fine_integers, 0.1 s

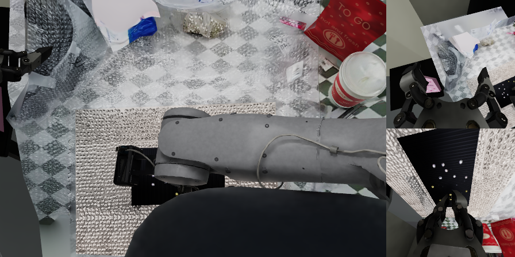R 289 59 47, -2 0 -100, 100 0 -2, 5. L 458 355 235, 80 -20 -57, -26 -97 -2, 121. Camera 169 37 1024, 20 2 -98, 10 -100 0
28876,5867,4661,-22083,-22146,258,538,45808,35501,23509,26693,-3635,14032,12060

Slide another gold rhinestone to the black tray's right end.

28497,5061,4816,-22098,-22148,220,364,45808,35500,23509,26693,-3635,14032,12060
